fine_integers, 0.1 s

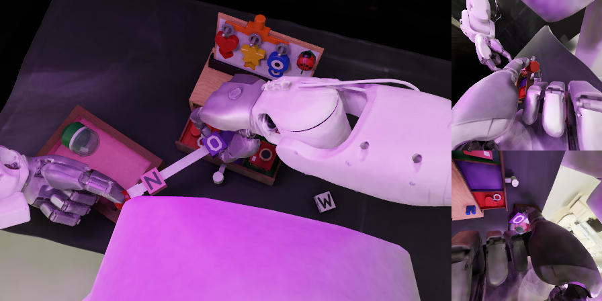R 361 78 173, -16 12 -98, -72 -70 3, 31, tips -49 -75 199, -46 -116 198, -26 -77 97, -6 -78 92, 12 -86 82. L 237 205 171, -20 -98 0, 1 0 -100, 18, tips -45 83 193, -43 113 194, -27 81 95, -5 83 90, 13 89 80. Camera 174 24 794, 27 6 -96, 21 -98 0
36061,7750,17255,-28354,11996,2940,3123,-4904,-7534,19889,-4637,-11628,19815,-2621,-7703,9657,-627,-7845,9170,1219,-8562,8245,23721,20549,17075,-2291,-21190,21185,1829,-4457,8264,19303,-4336,11290,19393,-2703,8085,9452,-529,8286,9020,1262,8898,7961

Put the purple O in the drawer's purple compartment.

36460,7338,17273,-28368,11997,2907,0,-4903,-7533,19889,-4636,-11627,19814,-2621,-7703,9657,-627,-7845,9170,1219,-8562,8245,23731,20566,17058,-2282,-21196,21183,0,-4446,8267,19304,-4323,11259,19383,-2709,8094,9440,-529,8286,9020,1262,8898,7961
